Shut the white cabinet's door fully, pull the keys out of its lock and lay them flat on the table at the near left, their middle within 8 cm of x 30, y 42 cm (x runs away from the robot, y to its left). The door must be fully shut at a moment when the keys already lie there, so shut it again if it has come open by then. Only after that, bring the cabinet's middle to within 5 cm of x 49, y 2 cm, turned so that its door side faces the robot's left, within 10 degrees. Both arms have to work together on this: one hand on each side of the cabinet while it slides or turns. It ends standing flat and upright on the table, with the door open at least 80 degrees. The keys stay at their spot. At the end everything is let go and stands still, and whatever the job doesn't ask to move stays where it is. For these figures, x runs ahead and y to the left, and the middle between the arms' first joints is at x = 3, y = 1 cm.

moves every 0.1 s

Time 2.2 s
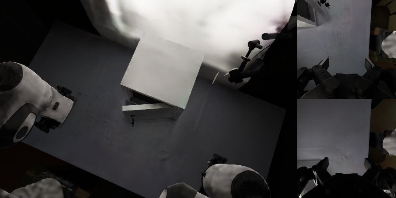C576 R544697236499600500457500410085e494613128 L429700287501600495458496409085e380612182

R492509507502503505460 L509503498502507501460
R484519515504506509460 L517506496505514501460
R477528522506508513460 L525510493507521502460
R474536525507510516460 L528513491508524503476
R472539526506510517460 L527515489508525504492
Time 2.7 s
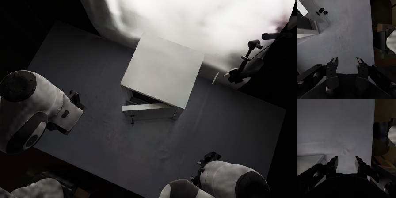C576 R539701240490599506453501412041e496612130 L435701286500600500445500416043e379612183

R471539526506511517460 L524515490509526504500
R470538527506511517474 L523515491509526504500
R470537527506511517490 L523515491509526504500
R470537526506511517500 L523515491509526504500
R471537525506510516500 L523514491509526504500
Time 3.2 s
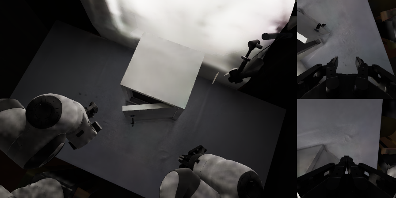C576 R529713250472594518441498419001e503608137 L447705283499599511422506437043e377612184

R472537525507509516500 L524514492509526504500
R473537525507508516499 L524515492509525504500
R474538524507508515499 L525516492508525504500
R476538524506508515499 L525517492508525504500
R476539524506508514499 L526517493508526505500
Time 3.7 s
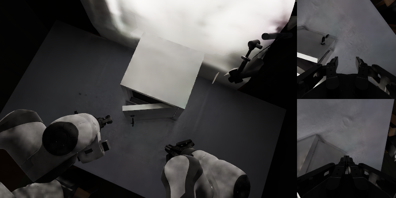C576 R517725260454582533432491427001e512605151 L458708280502597523406510468043e375612185

R477539525506508514499 L527518494508526505500
R478539526506508513499 L528519494507526505500
R479538528505508513499 L529520493507526505500
R480539529505508513499 L529520493507526505500
R479539530505508513499 L529520493507526505500
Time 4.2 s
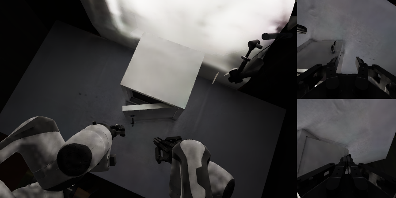C576 R508735267444570545426484434001e515604168 L467712278507595532400508496043e377610189

R480537529506508512499 L527519493507524505500
R483535527505507511499 L524518494506521504500
R486530523504505509499 L520516494505518504500
R491522517503503506499 L513514496503513503500
R493518515503503504499 L511513497502511503500
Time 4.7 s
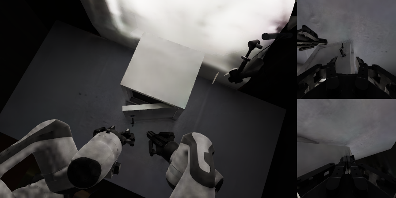C576 R501746275439558554424476440001e513609188 L477715275512592537402504521043e381608193

R493514513503503504499 L510512497502510503500
R492512512503503504499 L509511497502510503500
R491512510503502503499 L509511497502509503500
R492513510503502503499 L508511497501508502500
R492513509502502502499 L508511497501508502500
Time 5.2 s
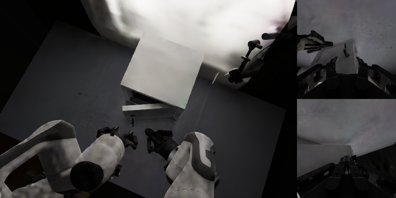C576 R500748278438552559423474442001e513611194 L479716275515591539405503530043e383607194

R491514509502502502499 L508511497501507502500
R492513509502501502499 L507511497501507502500
R493511507 L505510498501505502500
R495509506 L503510499500504502500
R497508505 L502509499500503502500
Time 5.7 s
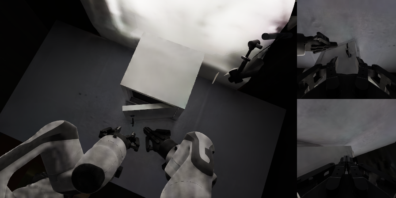C576 R498751279437550560423472443001e512613198 L481717274516590539406502534043e384607195

R497506504 L501508500500503502500
R497505503 L501508500500503502500
R497505502 L501508500
R498504501 L501506500
R498503501 L500503501
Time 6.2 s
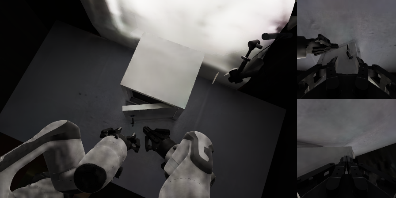C576 R498752280438550560423473443001e512613200 L482719273516591539407500537043e386606196

hold
L499498503
L500497502
L500497502
L500497501
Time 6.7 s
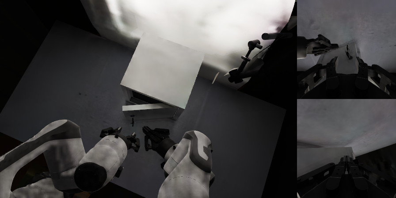C576 R497752280438550560423473442001e512614200 L481719274516591539407500537043e386606197

L500497501
L500498500
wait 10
R501499508 L500504503
R500500516 L500509507
R500501524 L502514510
R499504529 L504518511
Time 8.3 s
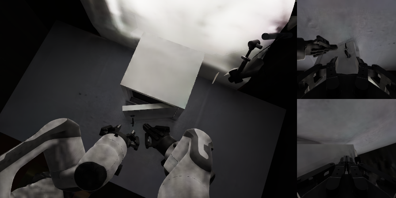C576 R498751283438549561423474442001e512614200 L481719276515590540407498538043e387606196

R497507530498504500499 L505523520
R496511530497507501499 L505526529497499498500
R496513529496511501499 L507527538496498498500
R496512528495513501499 L509527544496498498500
R497511521496510500499 L511523534496498498500
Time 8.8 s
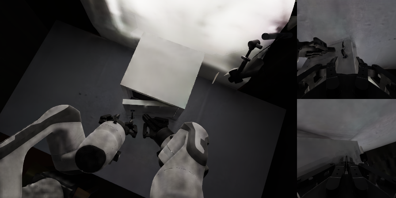C576 R497750294445548568417475451001e510615204 L479724288515590542407498537043e396605204

R498510521496511500499 L515523534496499498500
R501509522496511500499 L518523533496499498500
R502509519497510500499 L518520527497499498500
R501509516497507500499 L518522524497499498500
R501509513497506500499 L517524520497499497500
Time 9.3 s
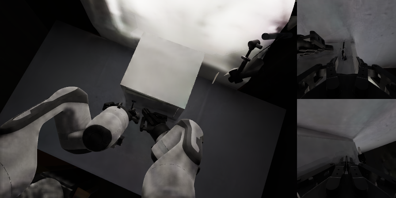C576 R497750299454548574411474462001e508616205 L481729299514590542407497537043e404605217

R502509510497504500499 L515522513496499497500
R501509508497503500499 L514522511496499497500
R501509507498502500499 L513522509496499497500
R501509507 L513521508497499497500
R500509506 L512519506497499497500
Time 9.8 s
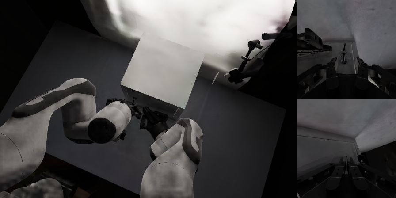C576 R497751301456548576410473464001e507617205 L482733303514590541407497537043e407606224

R500509506 L512518504497499497500
R500509506 L511518503497499497500
R500508506 L510518503497499497500
R500508506 L510518503497499497500
R500508506 L509517503497500497500
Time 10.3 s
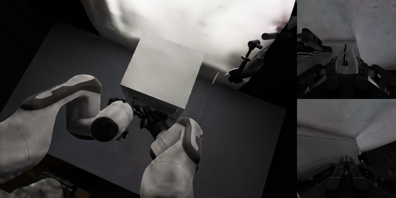C576 R498751302456548576410474464001e507617206 L483737305514590541407497537043e409607229

R500508505 L508515502497500497500
R500509504 L507513502497499497500
R500509504 L506511501497499497500
R500509504 L506510500497499497500
R500508504 L506509500497499497500
